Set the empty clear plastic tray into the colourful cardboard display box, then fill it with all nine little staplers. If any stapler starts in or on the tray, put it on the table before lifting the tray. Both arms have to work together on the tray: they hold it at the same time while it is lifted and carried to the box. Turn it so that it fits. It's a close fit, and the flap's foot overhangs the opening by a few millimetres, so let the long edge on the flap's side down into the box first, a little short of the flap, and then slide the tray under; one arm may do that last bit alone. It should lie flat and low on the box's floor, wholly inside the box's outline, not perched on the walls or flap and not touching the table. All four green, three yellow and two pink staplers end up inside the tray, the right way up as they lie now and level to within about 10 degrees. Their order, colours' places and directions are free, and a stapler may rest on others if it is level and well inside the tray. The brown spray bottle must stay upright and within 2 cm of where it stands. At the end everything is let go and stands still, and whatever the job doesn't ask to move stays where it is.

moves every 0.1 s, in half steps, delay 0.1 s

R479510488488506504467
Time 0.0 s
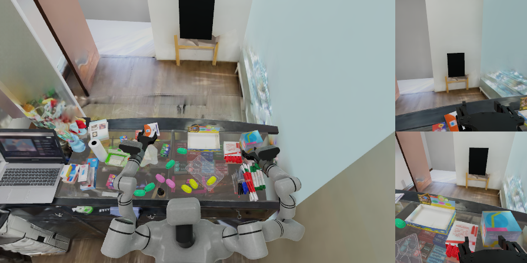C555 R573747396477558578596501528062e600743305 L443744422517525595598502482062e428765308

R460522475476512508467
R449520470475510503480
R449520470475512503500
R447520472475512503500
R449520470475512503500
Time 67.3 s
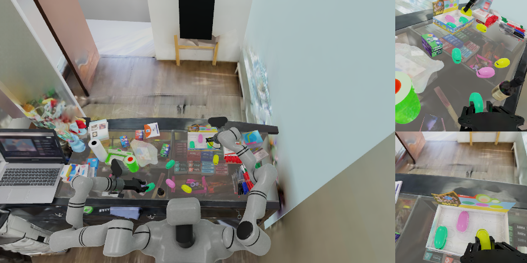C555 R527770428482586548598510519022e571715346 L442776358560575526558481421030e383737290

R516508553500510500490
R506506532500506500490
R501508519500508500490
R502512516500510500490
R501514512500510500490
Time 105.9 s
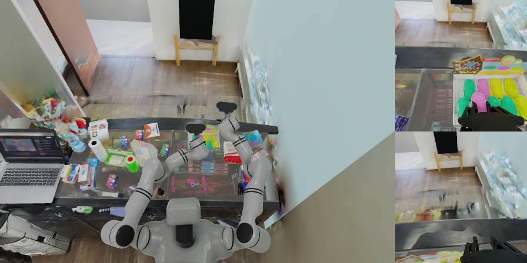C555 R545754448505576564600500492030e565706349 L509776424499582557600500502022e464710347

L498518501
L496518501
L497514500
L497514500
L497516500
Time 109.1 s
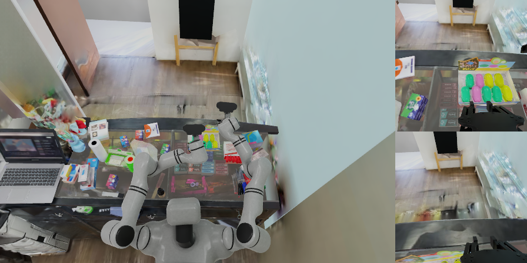C555 R545754448505576564600500492030e565706349 L505756409499582557600500502031e457701349

hold
hold
hold
hold
hold
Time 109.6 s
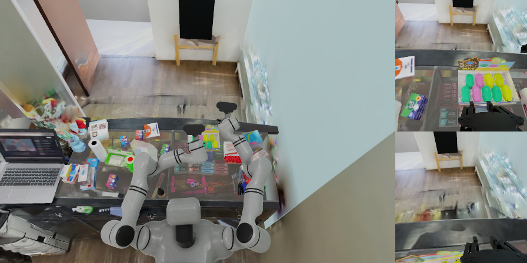C555 R545754448505576564600500492030e565706349 L505756409499582557600500502031e456701349

hold
hold
hold
hold
hold
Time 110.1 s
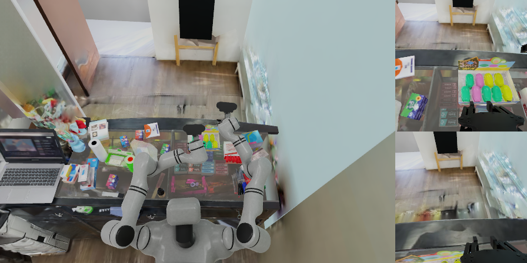C555 R545754448505576564600500492030e565706349 L505756409499582557600500502031e456702349

hold
hold
hold
hold
hold
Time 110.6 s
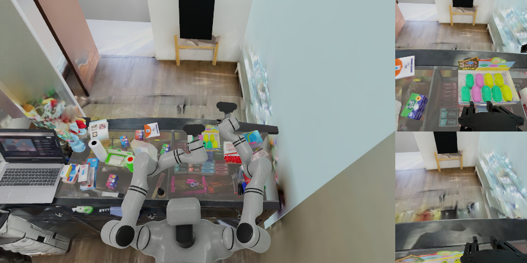C555 R545754447505576564600500492030e565706349 L505756409499582557600500502031e456702349

done
